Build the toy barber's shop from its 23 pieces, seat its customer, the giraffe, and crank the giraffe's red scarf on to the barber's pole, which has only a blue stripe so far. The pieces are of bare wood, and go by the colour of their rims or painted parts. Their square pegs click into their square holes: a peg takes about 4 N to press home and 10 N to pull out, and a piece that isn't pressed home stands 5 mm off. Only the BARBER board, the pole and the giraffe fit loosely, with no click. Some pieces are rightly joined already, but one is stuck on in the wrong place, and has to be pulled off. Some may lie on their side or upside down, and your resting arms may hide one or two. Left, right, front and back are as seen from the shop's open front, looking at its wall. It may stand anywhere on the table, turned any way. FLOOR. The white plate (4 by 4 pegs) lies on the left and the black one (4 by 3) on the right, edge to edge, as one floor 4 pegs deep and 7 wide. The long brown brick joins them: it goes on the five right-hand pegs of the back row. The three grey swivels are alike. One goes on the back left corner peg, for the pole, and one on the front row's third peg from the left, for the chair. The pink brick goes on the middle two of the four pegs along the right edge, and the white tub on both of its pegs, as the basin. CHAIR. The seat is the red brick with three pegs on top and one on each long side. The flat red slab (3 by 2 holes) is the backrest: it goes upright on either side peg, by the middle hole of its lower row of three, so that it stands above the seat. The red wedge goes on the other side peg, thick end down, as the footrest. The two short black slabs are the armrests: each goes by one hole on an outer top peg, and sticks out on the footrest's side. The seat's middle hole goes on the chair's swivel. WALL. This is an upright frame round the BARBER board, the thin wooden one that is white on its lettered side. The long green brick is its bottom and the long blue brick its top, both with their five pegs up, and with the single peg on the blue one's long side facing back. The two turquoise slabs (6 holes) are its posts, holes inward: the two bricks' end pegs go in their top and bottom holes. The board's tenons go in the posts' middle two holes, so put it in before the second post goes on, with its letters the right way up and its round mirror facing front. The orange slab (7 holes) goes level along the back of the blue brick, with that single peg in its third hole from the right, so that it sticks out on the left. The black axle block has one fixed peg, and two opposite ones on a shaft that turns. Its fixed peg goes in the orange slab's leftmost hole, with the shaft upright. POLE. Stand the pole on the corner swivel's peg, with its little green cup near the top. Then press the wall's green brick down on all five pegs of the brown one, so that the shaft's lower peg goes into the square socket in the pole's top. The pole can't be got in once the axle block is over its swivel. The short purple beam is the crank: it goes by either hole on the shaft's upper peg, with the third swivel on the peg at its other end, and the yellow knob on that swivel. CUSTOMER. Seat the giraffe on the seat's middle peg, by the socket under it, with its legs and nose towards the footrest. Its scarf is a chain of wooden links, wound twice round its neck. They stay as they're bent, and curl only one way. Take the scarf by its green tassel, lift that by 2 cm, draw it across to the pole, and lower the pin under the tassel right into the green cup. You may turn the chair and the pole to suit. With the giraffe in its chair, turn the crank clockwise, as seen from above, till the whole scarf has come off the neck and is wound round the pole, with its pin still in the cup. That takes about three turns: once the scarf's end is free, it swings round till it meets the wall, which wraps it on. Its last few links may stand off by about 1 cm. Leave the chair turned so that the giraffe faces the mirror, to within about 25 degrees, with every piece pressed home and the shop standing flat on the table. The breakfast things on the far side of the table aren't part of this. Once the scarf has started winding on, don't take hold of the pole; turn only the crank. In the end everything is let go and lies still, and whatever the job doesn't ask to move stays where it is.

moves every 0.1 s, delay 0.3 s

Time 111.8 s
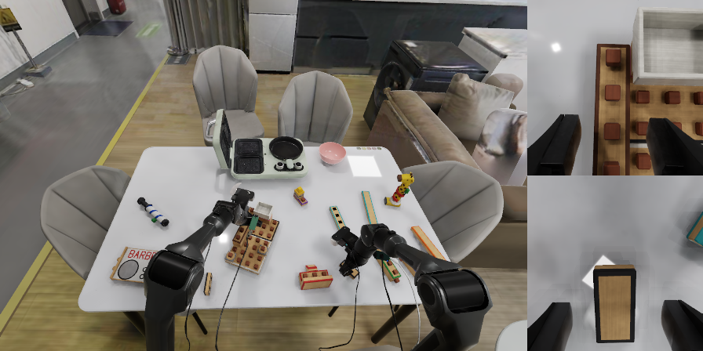C547 R582715345497600504578500563059 L491701383518586548593500464043

R499510499
R500507498
R500505498499500500460
R499505498499500500460
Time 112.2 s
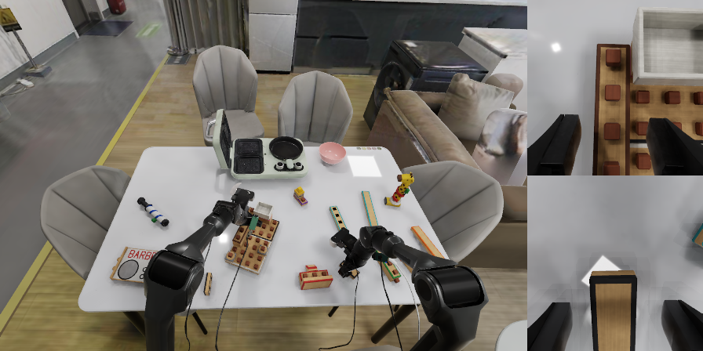C547 R583718345497600504578500563059 L491701383518586548593500464043

R499505498499500500473
R500505498499500500488
R500504498499500500488
R500504498499500500488
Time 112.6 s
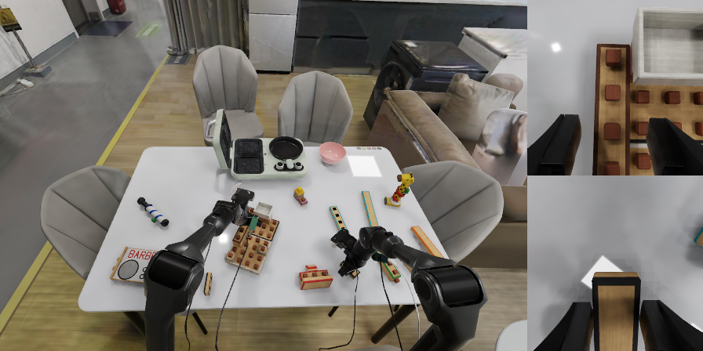C547 R583718345497600504578500563030 L491701383518586548593500464043

R500504498
R500504498
R500504498
R500504498
R500504498
R500504499
R500504498
R500504498
R500493500
R500482501500500500490
R496473501500503500490
R492466502501505500490
R483468503502511501490
R477473503501516501490
